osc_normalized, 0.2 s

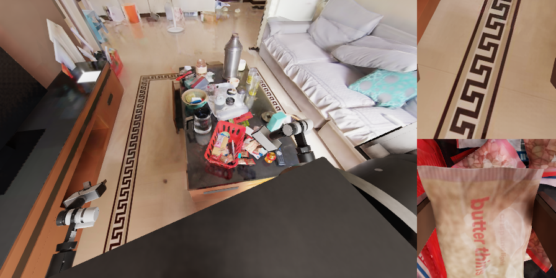R 471 -480 128, 40 5 -92, -82 -43 -38, 49. L 616 470 32, 72 1 -69, 3 -100 1, 74. Base. Head -23 54. Camera 133 -27 867, 53 -22 -82, -38 -93 1

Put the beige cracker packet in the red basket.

[0.218, 0.052, 0.170, -0.181, 0.166, 0.109, -0.12, 0.000, 0.000, 0.000, 0.000, 0.000, 0.000, -1.00, 0.000, 0.000, -0.003, 0.000, 0.000]
